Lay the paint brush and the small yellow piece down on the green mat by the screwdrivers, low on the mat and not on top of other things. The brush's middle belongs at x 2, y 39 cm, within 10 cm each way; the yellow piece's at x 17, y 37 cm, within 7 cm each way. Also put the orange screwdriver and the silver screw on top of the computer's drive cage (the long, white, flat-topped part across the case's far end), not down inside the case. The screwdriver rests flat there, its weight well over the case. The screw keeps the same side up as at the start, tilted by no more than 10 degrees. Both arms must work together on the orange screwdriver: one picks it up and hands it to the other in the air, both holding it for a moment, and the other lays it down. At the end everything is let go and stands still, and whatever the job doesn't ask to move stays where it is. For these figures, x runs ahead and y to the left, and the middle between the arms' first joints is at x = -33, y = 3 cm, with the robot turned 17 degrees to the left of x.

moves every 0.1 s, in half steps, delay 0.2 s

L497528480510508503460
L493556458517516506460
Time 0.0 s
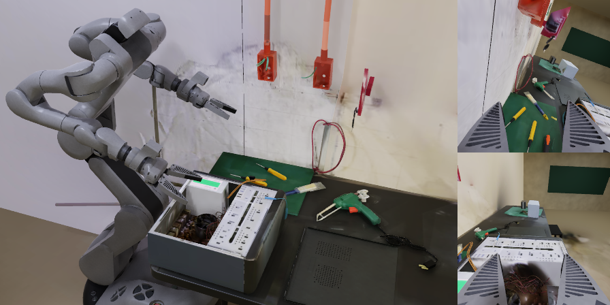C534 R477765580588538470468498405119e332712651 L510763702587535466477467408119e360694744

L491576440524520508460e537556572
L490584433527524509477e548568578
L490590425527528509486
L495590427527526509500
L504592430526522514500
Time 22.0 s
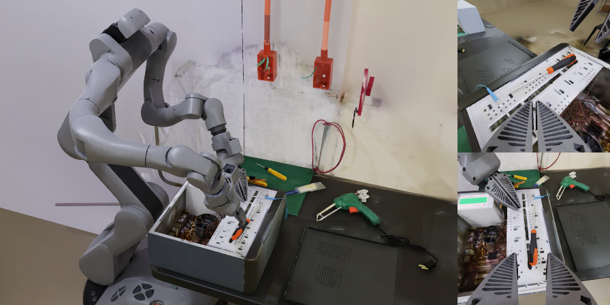C534 R509769550523588543588500453058e410697542 L519788594534572439412501452006e442756695

hold
hold
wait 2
L500500500500500500513
L500500500500500500513
L500500500500500500508
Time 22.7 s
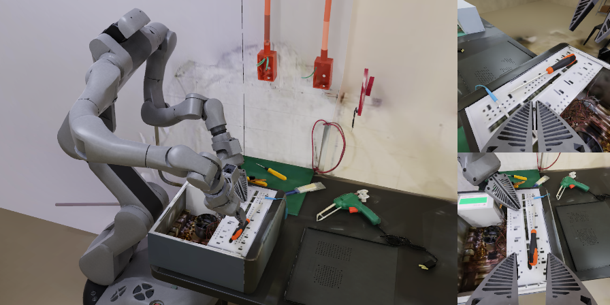C534 R509769550523588543588500453058e410697542 L518788594534572439412500452008e442756694

hold
hold
hold
L499488503498500501524
L497476503497500499524
L500470506497500497513
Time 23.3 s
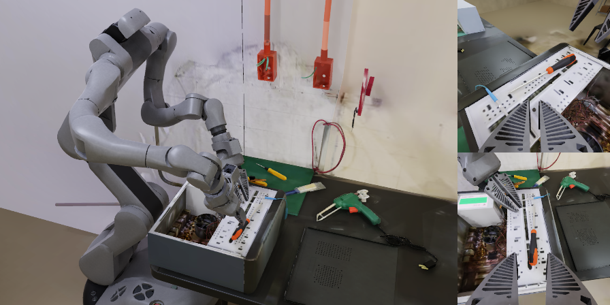C534 R509769550523588543588500453058e410697542 L518788594533572439412500452022e442756694

L500470506
L500470511495498498500
L498470511492498495500
L494474513492500495500
L491474512492500496500
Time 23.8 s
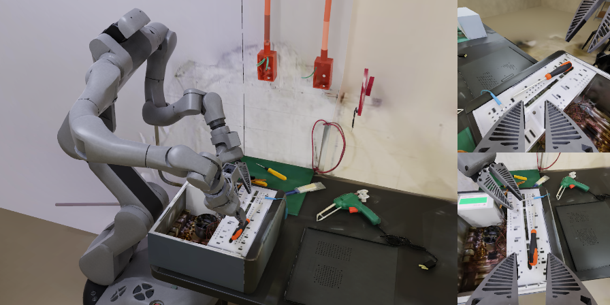C534 R509769550523588543588500453058e410697542 L518781595535568436412500452039e442756695

L491474510492500496500
L490474508492502496500
L491474512492502495500
L492482507495500498500
L498496507
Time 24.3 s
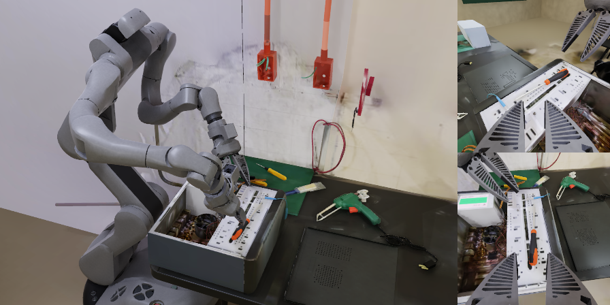C534 R509769550523588543588500453058e410697542 L517774597537562431412500452039e437758699

hold
hold
hold
L530502523499494498511
L561506544498490494511
L582510555497486492507
